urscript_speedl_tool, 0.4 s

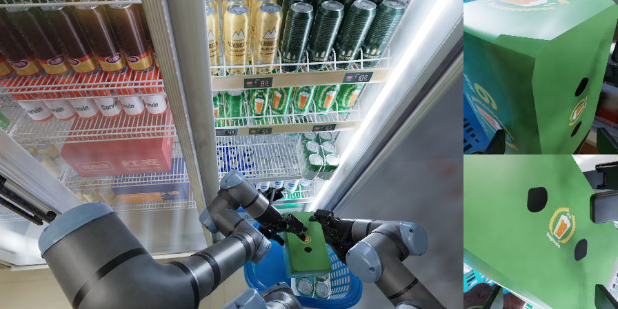R 298 825 298, -41 83 38, -59 -56 58, 88. L 210 827 253, 69 57 -44, 61 -79 -7, 88. Camera 890, 0 80 60, 100 0 0

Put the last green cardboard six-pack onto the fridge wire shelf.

speedl(in_tool([-0.003, -0.002, 0.001, 0.00, 0.00, 0.00]), a=5) # right
rq_move(0) # right
speedl(in_tool([-0.005, -0.002, -0.002, 0.00, 0.00, 0.00]), a=5) # left
rq_move(0) # left
